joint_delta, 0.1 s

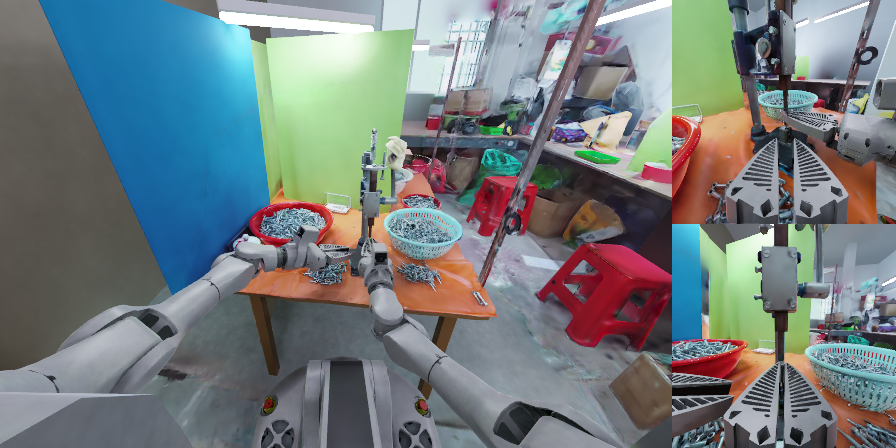R joints -71 -8 -34 -69 15 13 -29, 485 -91 103, 100 0 -2, 0 -100 0, 6. L joints 51 24 34 -58 -25 2 -44, 445 -10 88, 50 -81 -30, -85 -53 0, 25. Base. Camera -241 23 594, 87 1 -50, 1 -100 0

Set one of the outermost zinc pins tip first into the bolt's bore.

R501501500507500505501495 L500500500500500500500501 B500500500
